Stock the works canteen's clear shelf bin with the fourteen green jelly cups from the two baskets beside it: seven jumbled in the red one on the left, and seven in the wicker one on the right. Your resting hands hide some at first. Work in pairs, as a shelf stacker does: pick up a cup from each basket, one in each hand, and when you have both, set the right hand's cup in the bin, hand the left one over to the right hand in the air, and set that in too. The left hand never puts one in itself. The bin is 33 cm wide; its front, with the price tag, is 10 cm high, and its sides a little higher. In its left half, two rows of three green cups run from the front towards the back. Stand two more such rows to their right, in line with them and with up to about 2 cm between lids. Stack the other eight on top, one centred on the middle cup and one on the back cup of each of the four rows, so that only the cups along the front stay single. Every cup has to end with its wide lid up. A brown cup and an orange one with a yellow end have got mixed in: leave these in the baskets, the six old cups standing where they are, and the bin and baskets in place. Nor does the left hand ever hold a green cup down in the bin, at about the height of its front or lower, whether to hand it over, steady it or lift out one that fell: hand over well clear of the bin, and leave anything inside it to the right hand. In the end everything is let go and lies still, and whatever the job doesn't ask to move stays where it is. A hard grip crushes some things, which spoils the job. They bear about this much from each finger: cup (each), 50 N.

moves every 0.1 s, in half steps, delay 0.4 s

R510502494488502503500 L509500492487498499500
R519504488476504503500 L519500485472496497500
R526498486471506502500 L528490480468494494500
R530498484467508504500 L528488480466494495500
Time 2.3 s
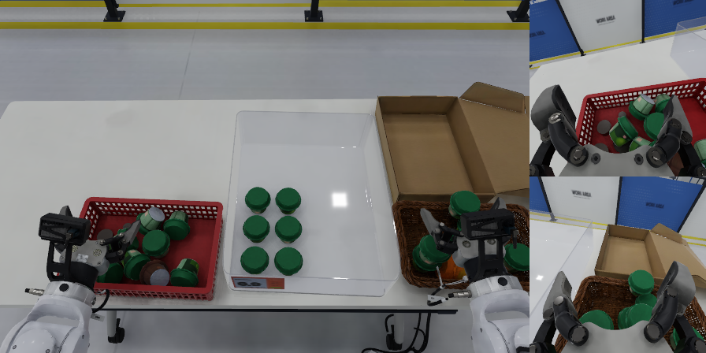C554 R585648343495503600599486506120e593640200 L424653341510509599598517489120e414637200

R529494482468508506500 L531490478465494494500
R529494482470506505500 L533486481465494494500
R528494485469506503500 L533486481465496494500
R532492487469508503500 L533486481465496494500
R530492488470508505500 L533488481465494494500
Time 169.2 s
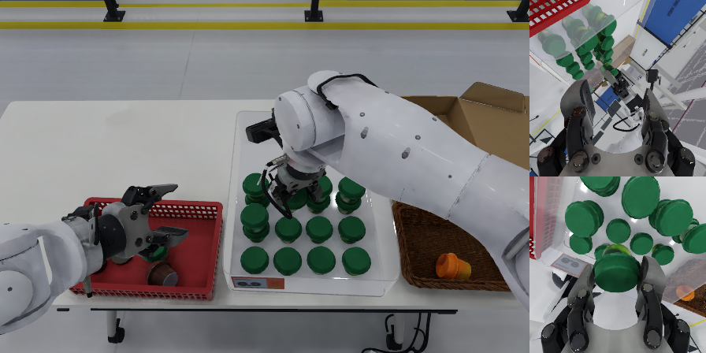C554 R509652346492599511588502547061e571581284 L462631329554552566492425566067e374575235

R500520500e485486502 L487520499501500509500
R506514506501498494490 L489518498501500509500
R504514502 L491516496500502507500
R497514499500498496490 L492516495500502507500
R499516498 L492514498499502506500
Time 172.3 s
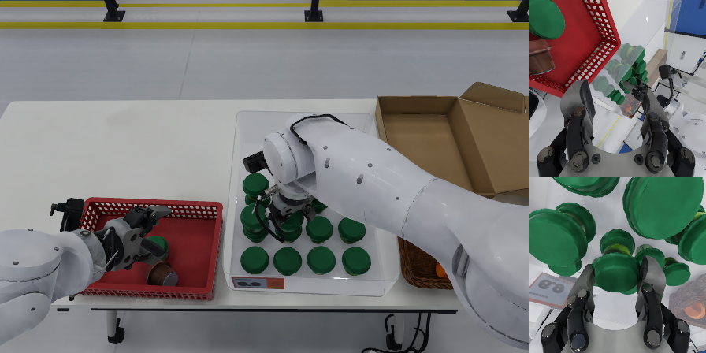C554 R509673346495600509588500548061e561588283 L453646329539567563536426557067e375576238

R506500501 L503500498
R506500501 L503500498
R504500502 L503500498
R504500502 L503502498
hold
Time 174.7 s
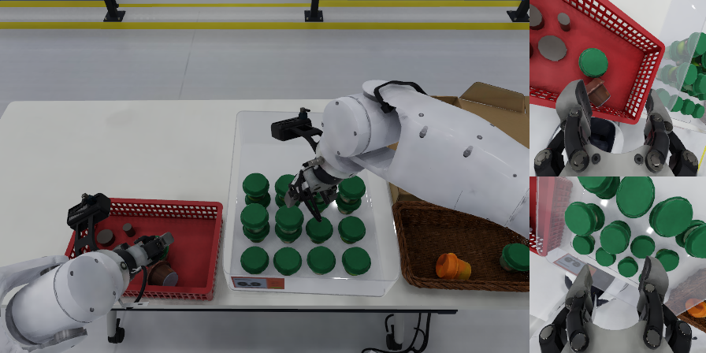C554 R516651346467593515587524542067e590581279 L446661326511576565590465526076e380577248

R531488492494528528500 L480532498508516535500
R532490491494530525500 L482542513504510526500
R534490490495532522500 L486552530502506515500
R537490488496532519500 L490532525502502506500
R540490489495534518500 L492512510
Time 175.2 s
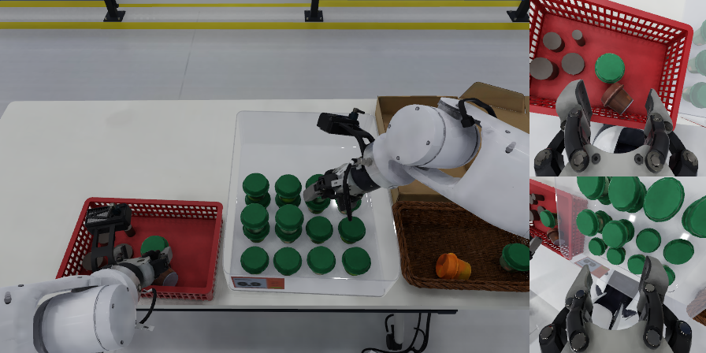C554 R524647344449583521586548520067e606587270 L442668325498572569599493510076e384579255

R545492488494534513500
R547492489495536510500 Le507486512
R547492489495536508500 Le509484514
R551492487496536505500 L497498502
R552494488496536500500
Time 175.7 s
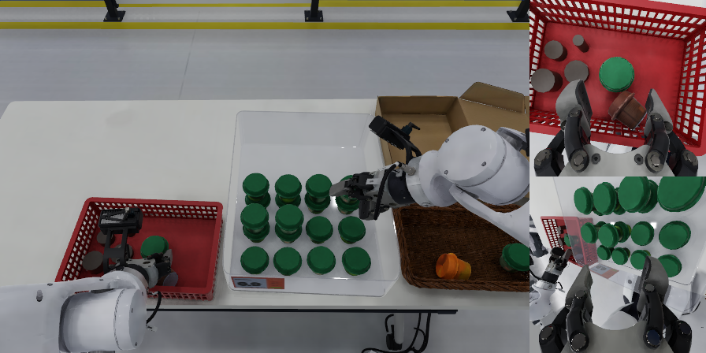C554 R538646342446576536578561488067e619591257 L441674329495571570600499508076e388580260

R554494487495536496500
R554494487496536493500 Le510482512
R556494488496536490500 Le512480516
R556494488497534488500
R556494488496534486500
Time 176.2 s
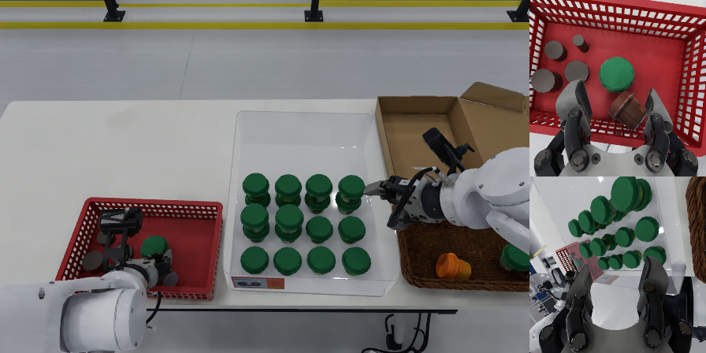C554 R551645340459578548570560462067e625592248 L441674329495571570600499507076e389579261

R557496490497532483500
R566496492498530478500
R565498490496530479500 Le514480515
R562498489495530477500 Le515478516
R561498492496528474500
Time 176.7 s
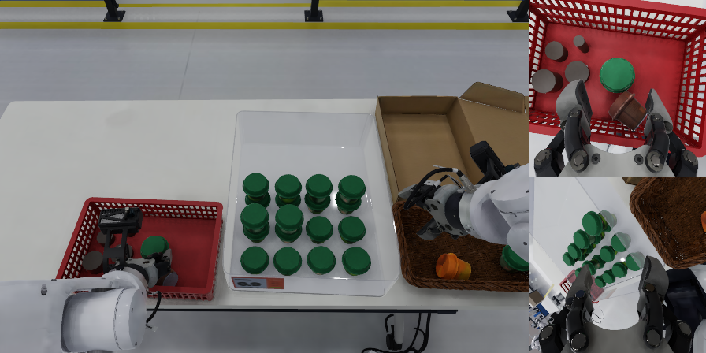C554 R567645337486584553560550437067e628589244 L440674329495571570600500508076e390576263

R558500491496528474500
R561502492496528474500
R561504492494528475500
R560506493493526474500 Le515480516
R560508493493526474500e479472537 Le518480517
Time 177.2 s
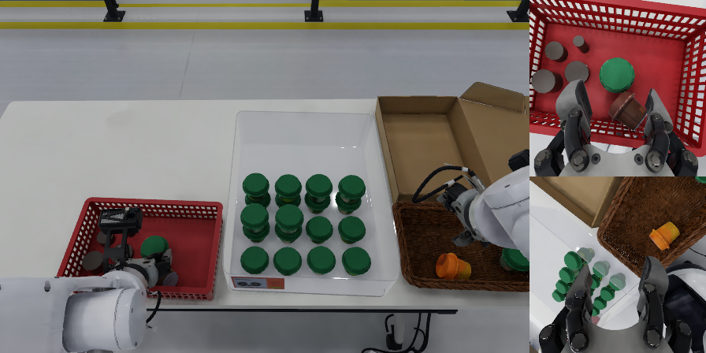C554 R586646333521586547548533419067e627580248 L440674329495571570600500507076e392574265

R557514492491526475500e473468543
R562514494489528471500
R558526494487528473500
R551536494487528475500
R537550495489524479500 Le516482514
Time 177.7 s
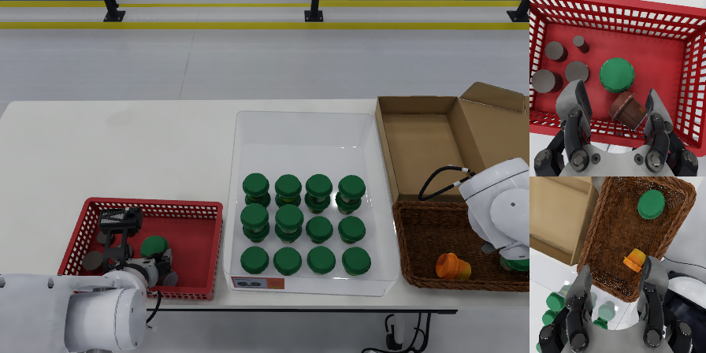C554 R600649330547581534534518408067e623577255 L441674329495571570600500507076e393572266

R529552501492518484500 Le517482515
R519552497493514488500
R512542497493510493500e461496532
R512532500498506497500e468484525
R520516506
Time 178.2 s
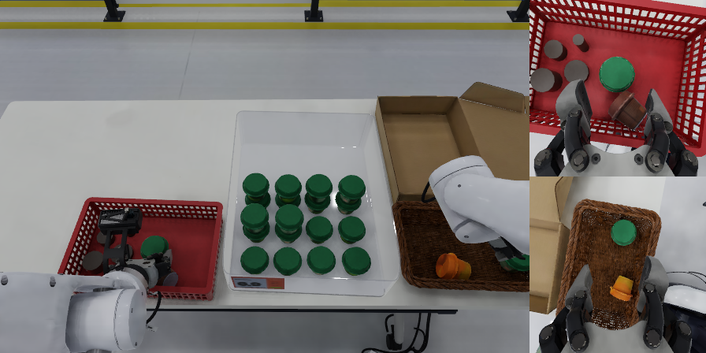C554 R610659328568572514516503401067e613575266 L441674329495571570600500507076e394571267

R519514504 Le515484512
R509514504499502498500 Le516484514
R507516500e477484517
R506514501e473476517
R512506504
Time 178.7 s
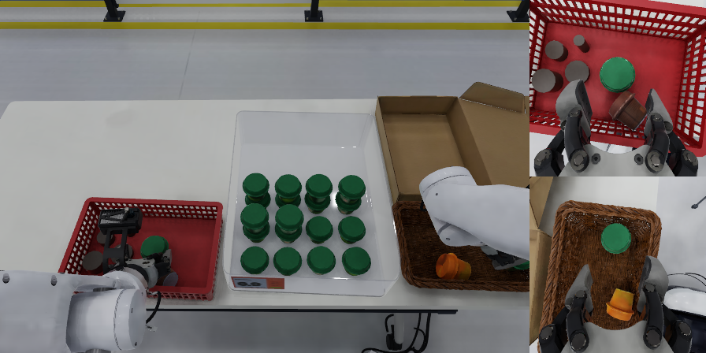C554 R614666328571570508512500401067e606575271 L441674329495571570600499508076e395570268

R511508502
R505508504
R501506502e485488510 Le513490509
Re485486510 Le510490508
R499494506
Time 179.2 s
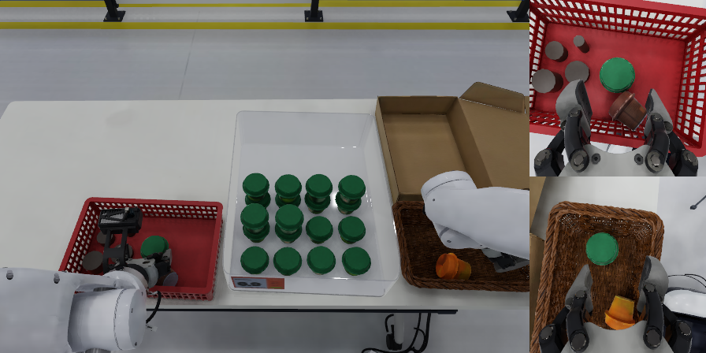C554 R617670328571570507511499401067e603573273 L440674329495571570600500508076e397568269

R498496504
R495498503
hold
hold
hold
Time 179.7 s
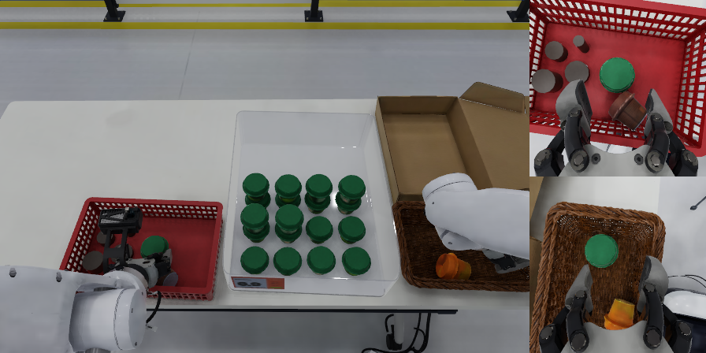C554 R617671328571570507511499401067e602572274 L440674329495571570600500507076e398567270

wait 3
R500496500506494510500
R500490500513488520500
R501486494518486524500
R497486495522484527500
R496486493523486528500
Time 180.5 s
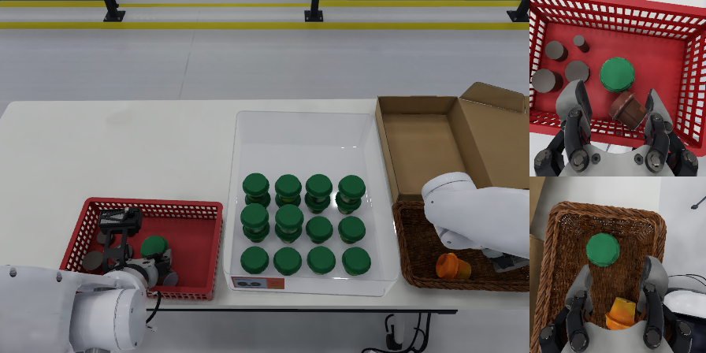C554 R616671329569571510513501401067e605571272 L440674329495571570600500508076e398567270

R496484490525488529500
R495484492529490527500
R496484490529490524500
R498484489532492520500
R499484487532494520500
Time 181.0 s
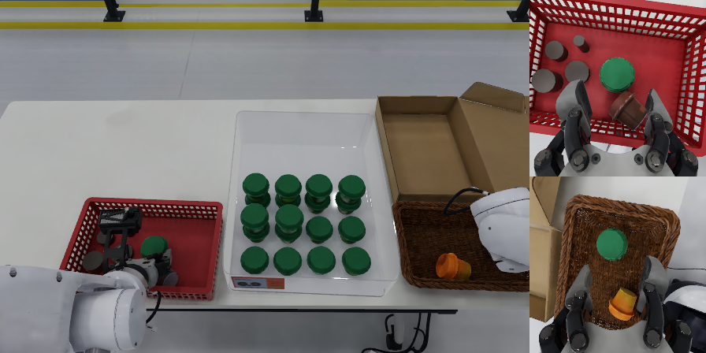C554 R617666328547581536522529407067e622567254 L440674329495571570600500508076e398567270

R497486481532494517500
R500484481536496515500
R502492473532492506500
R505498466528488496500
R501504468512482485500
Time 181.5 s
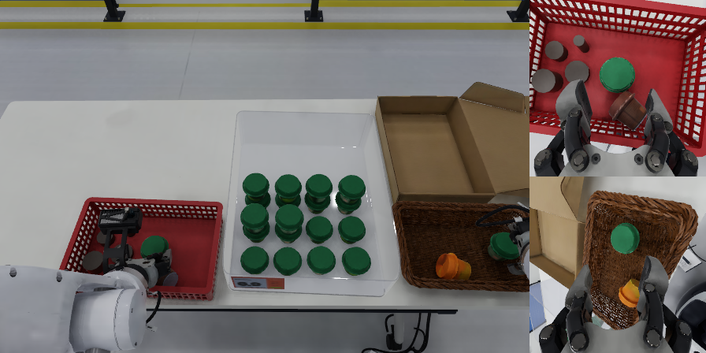C554 R617662327532574560522556420067e632571235 L440674329495571570600500508076e398567270

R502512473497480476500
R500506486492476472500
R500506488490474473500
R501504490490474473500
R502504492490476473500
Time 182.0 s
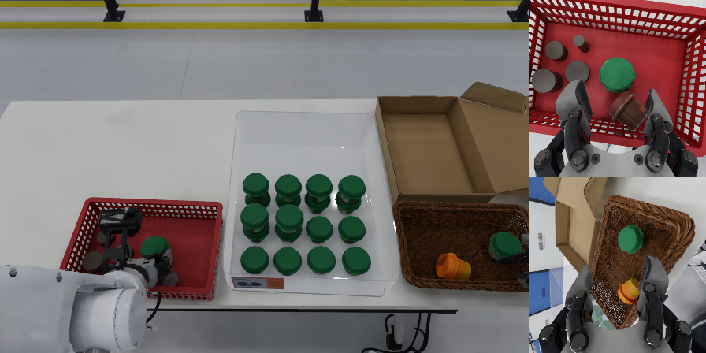C554 R619660321527559576536567435067e636577219 L440674329495571570600500508076e398567270

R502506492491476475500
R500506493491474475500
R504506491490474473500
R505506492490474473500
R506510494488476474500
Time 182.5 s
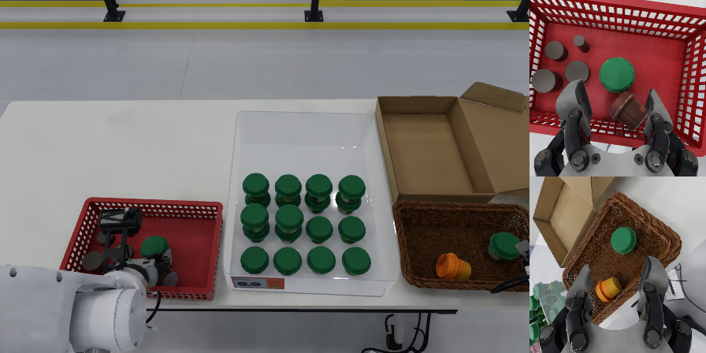C554 R618661320524559577566548442067e637579214 L440674329495571570600500508076e398567270

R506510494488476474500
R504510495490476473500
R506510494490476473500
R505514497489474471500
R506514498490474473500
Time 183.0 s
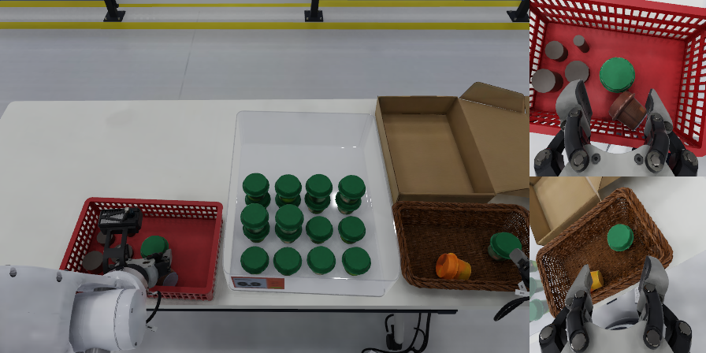C554 R618663319519561577589523460067e636580212 L440674329495571570600500508076e398567270

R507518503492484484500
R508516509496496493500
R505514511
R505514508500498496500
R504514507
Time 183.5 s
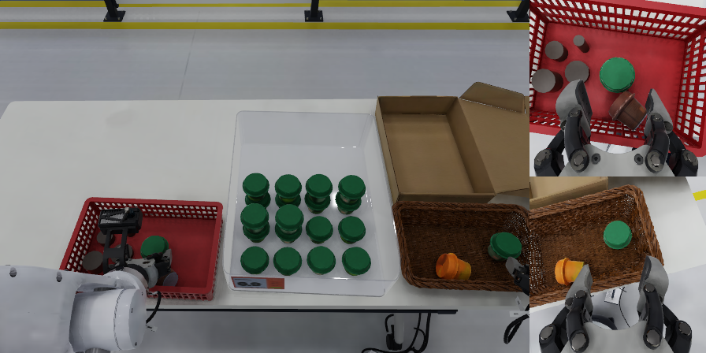C554 R618666319517563576597502477067e636579214 L440674329495571570600500508076e398567270

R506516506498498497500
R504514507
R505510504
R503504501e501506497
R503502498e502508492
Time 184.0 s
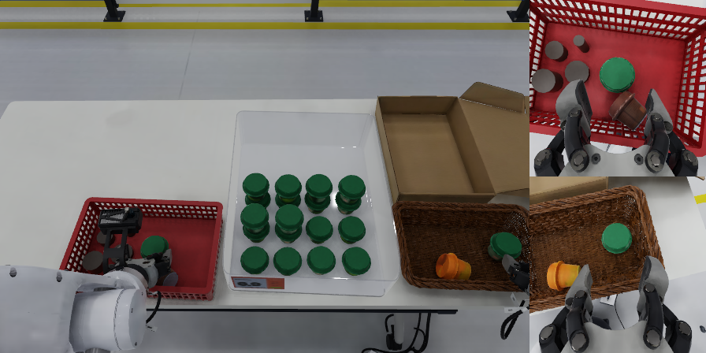C554 R619668322517563576598500478067e636578219 L440674329495571570600500508076e398567270

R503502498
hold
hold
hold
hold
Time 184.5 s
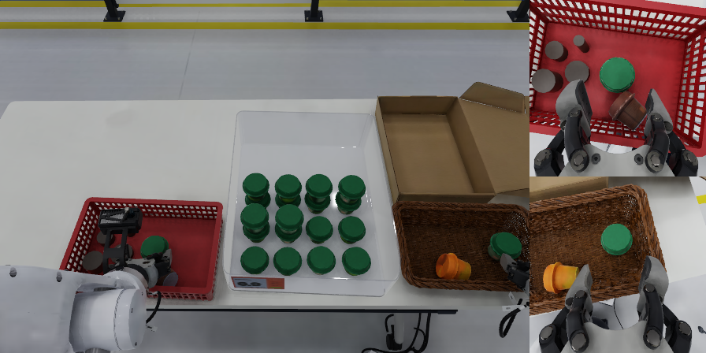C554 R619669322517563575598499479067e636578221 L440674329495571570600500508076e398567270

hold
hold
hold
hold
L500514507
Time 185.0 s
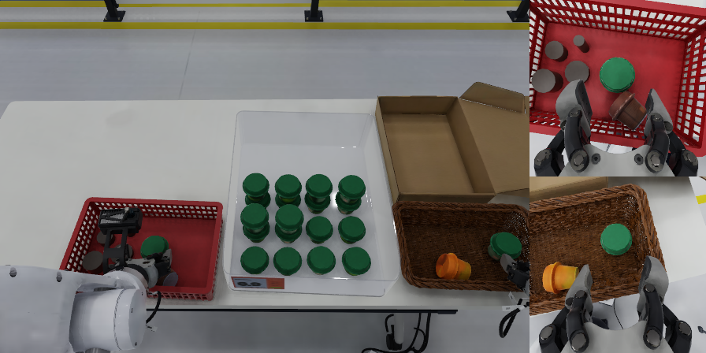C554 R619669322517563575598499478067e636578221 L440674329495571570600500508076e398567270

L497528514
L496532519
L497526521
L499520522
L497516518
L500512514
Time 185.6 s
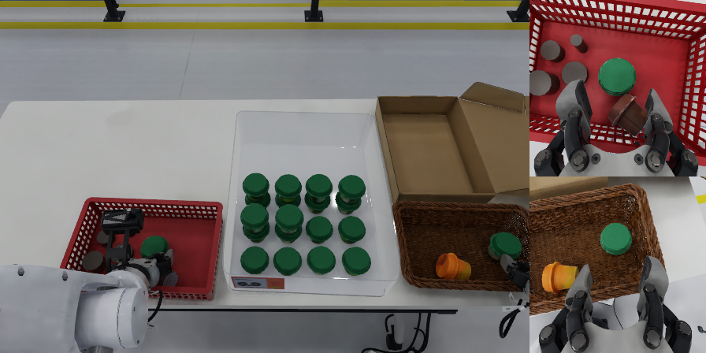C554 R619669322517563575598499478067e636578221 L440678331495571570600499508076e400569272

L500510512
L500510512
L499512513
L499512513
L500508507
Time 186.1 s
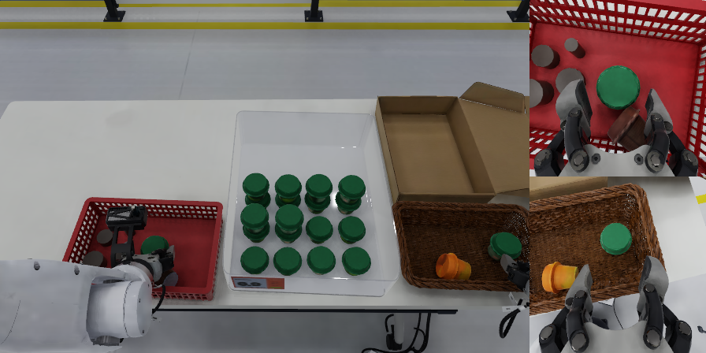C554 R619669322517563575598499478067e636578221 L440682335495571570600500508076e403572274

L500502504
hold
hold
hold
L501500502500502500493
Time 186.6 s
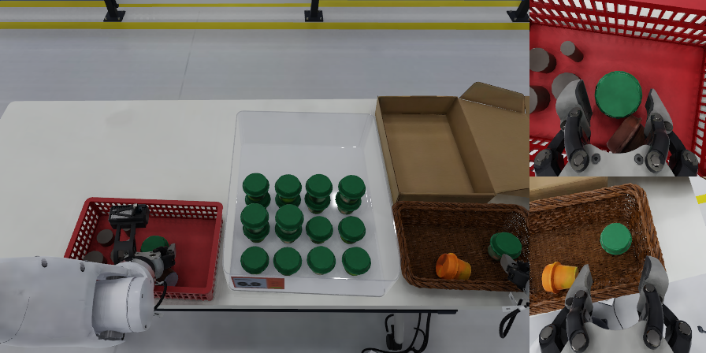C554 R619669322517563575598499478067e636578221 L439684337495571570600500508076e404573274

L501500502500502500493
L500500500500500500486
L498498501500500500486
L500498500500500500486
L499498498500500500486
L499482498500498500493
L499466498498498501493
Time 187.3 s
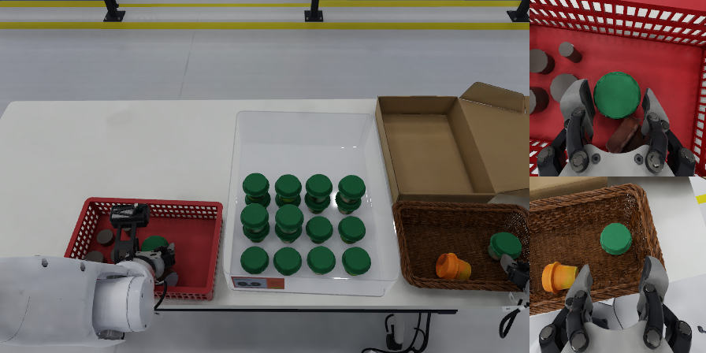C554 R619669322517563575598499478067e636578221 L440684337496571570600499507061e404573274

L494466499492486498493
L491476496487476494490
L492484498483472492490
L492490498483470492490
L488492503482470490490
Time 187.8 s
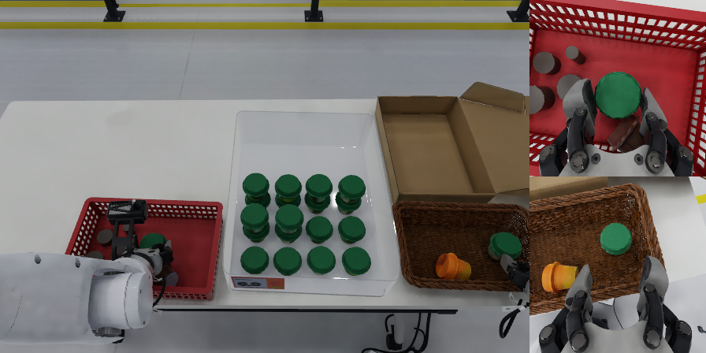C554 R619669322517563575598499478067e636578221 L438680336492573568599500512061e403570274

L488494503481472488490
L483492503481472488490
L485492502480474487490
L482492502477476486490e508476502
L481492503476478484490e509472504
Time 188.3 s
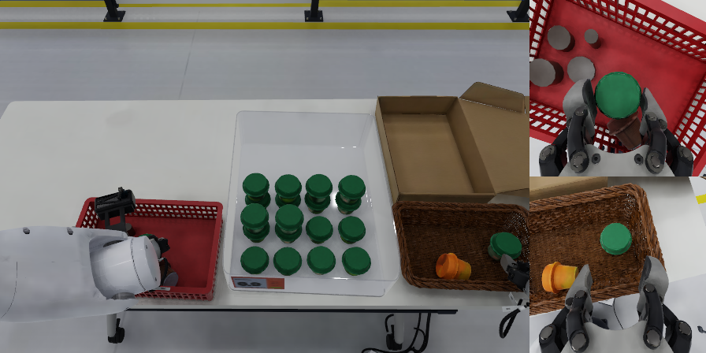C554 R619669322517563575598499478067e636578221 L435679335483585550593497537061e402567273

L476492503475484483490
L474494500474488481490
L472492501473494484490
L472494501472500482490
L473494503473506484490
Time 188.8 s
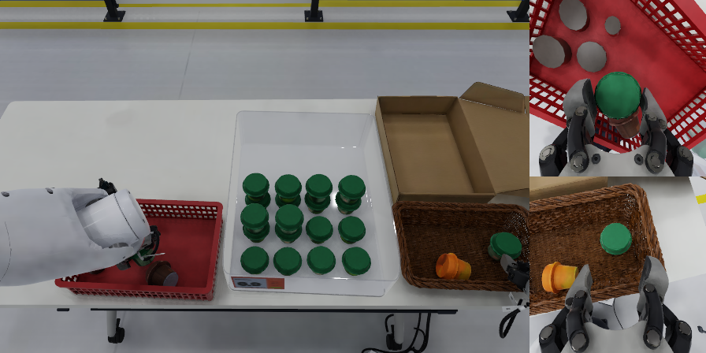C554 R619669322517563575598499478067e636578221 L432678333488596526583495555061e403564273

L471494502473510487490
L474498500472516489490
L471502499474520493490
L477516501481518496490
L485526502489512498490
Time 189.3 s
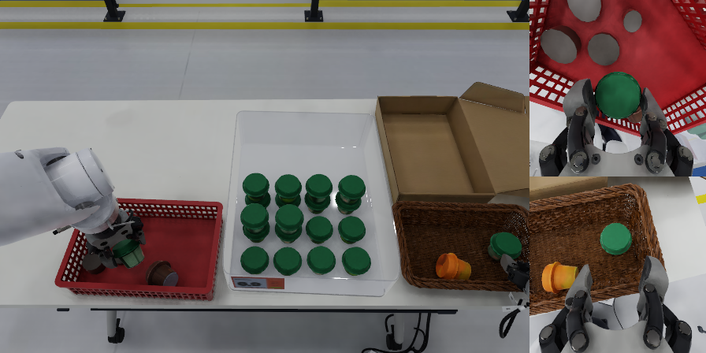C554 R619669322517563575598499478067e636578221 L427677331505600499584496554061e406564275

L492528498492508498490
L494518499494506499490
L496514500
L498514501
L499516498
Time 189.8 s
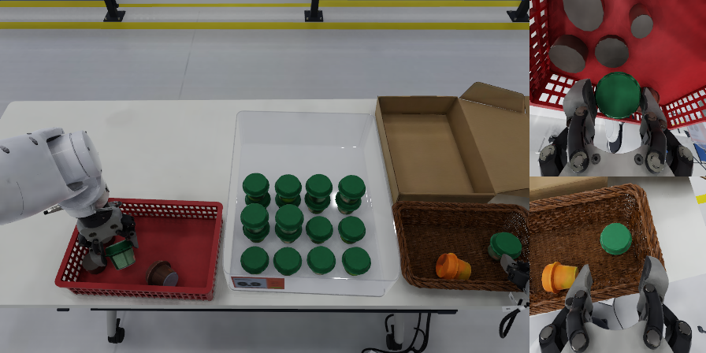C554 R619669322517563575598499478067e636578221 L424680331509598483591499542061e413570280

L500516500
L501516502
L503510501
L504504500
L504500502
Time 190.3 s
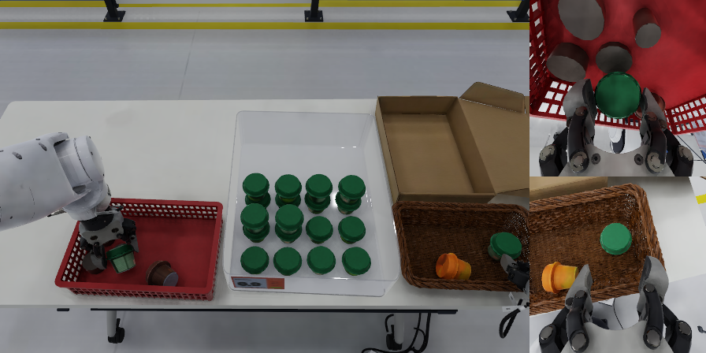C554 R619669322517563575598499478067e636578221 L423684331509598481591500541061e415574280

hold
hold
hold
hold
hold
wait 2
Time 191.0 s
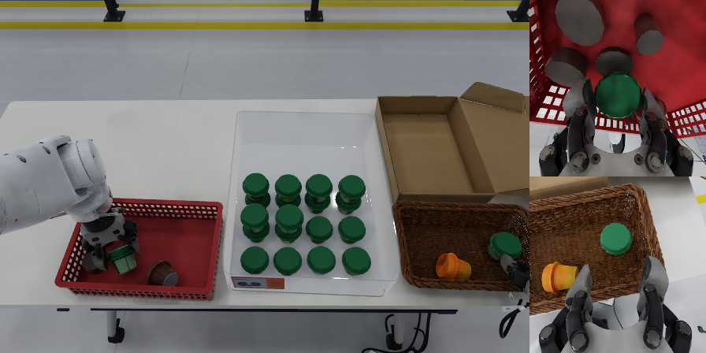C554 R619669322517563575598499478067e636578221 L423685331509598482591500541061e416576281

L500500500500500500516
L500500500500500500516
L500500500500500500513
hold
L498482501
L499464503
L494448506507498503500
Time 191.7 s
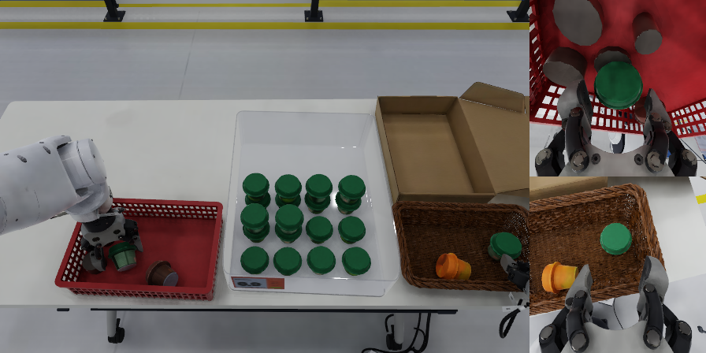C554 R619669322517563575598499478067e636578221 L423685331509598482591499541075e415575280

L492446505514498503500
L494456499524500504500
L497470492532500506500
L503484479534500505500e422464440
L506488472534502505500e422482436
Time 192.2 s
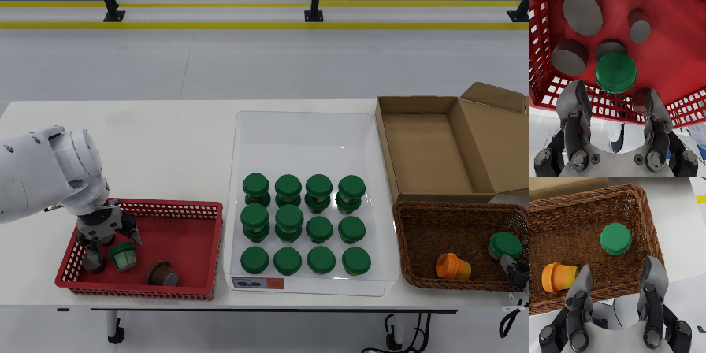C554 R619669322517563575598499478067e636578221 L423676333509599487591498542076e411568278

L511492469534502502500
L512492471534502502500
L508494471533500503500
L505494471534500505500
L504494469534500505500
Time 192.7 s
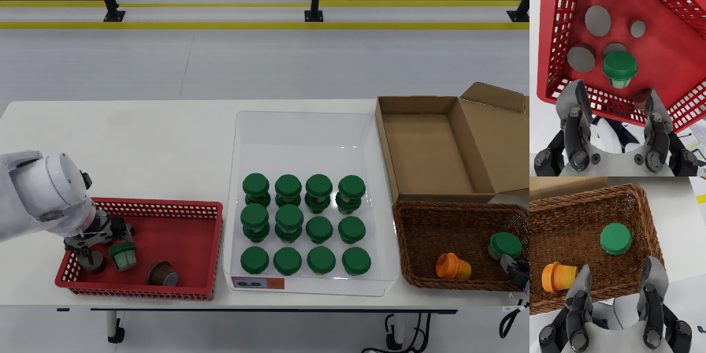C554 R619669322517563575598499478067e636578221 L422672331503598519591490540076e395559265

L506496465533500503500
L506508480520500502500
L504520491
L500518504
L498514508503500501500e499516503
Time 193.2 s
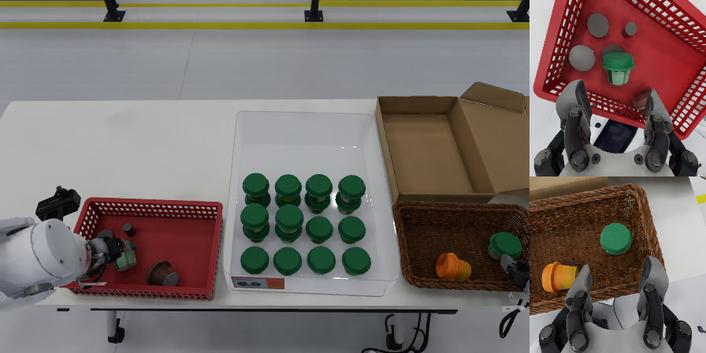C554 R619669322517563575598499478067e636578221 L423670325499586550591480536076e384562254

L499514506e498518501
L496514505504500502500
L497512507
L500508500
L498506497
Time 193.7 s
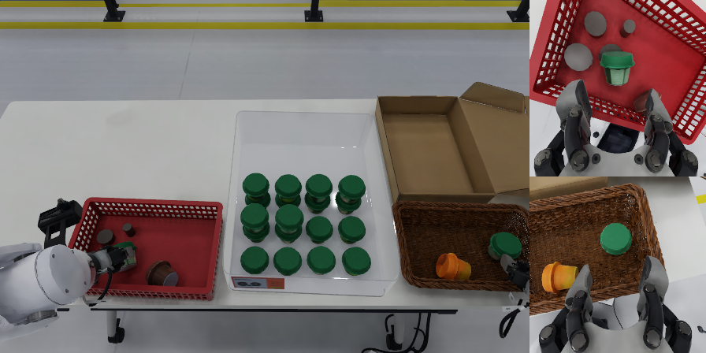C554 R619669322517563575598499478067e636578221 L423673326499585552591480535076e383565253

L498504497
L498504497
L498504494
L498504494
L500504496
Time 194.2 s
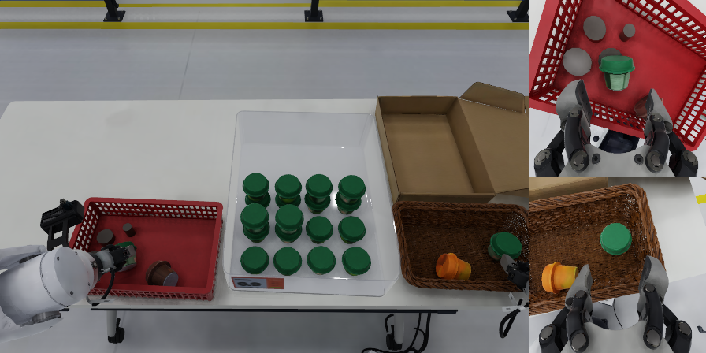C554 R619669322517563575598499478067e636578223 L423674327498584554592480535076e384567254

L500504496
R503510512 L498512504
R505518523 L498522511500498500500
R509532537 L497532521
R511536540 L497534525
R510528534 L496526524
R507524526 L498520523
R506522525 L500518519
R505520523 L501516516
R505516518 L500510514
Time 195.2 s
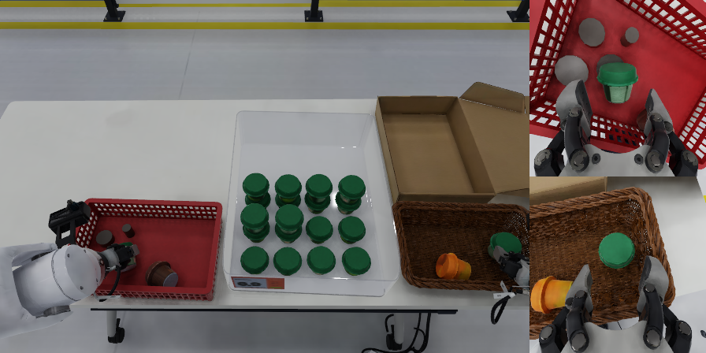C554 R621676330517563575598499478067e634578233 L422681331498585553591480535076e387570259

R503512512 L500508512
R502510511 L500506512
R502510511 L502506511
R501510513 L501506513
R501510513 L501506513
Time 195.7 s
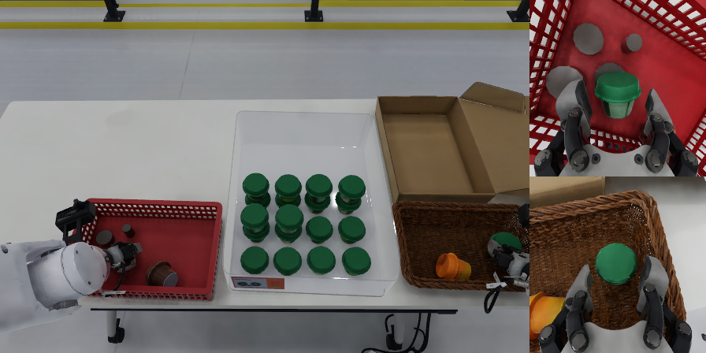C554 R622680335517563575598499478067e631579240 L422686334498585553591480536076e389572262

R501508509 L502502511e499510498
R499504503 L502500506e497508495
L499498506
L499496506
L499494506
